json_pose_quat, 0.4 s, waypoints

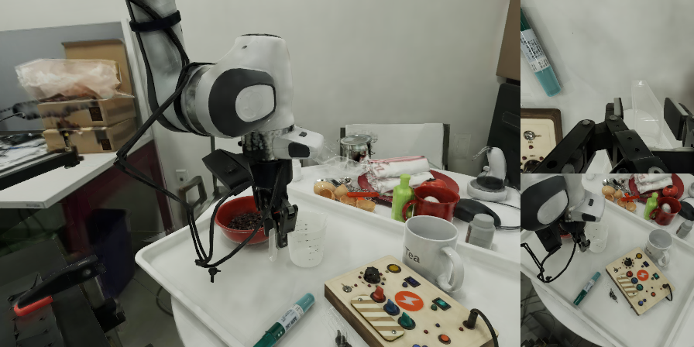R 498 8 82, 0 0 -100, 29 96 0, 45. Camera 159 -362 425, 60 70 -39, 74 -67 -8
{"arm": {"position": [0.498, 0.008, 0.082], "rotation": [0.002, -0.147, -0.989, 0.001], "gripper": 0.045}}

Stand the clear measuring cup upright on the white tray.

{"arm": {"position": [0.497, 0.009, 0.086], "rotation": [0.001, -0.148, -0.989, 0.001], "gripper": 0.000}}
